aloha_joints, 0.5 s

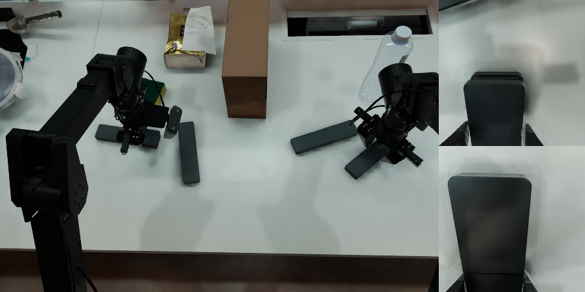R joints 2 121 87 -57 0 53, 389 -281 13, -2 1 -100, -77 -64 1, 38. L joints -7 126 102 -64 0 92, 425 246 31, -2 0 -100, -99 16 2, 37. Camera -1 4 864, 43 7 -90, 3 -100 -6
[-0.131, 2.195, 1.773, -1.115, -0.006, 1.600, 0.43, 0.041, 2.119, 1.510, -0.994, 0.007, 0.922, 0.44]

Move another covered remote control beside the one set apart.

[-0.130, 2.200, 1.763, -1.101, -0.006, 1.588, 0.30, 0.042, 2.019, 1.545, -1.130, 0.015, 0.933, 0.63]
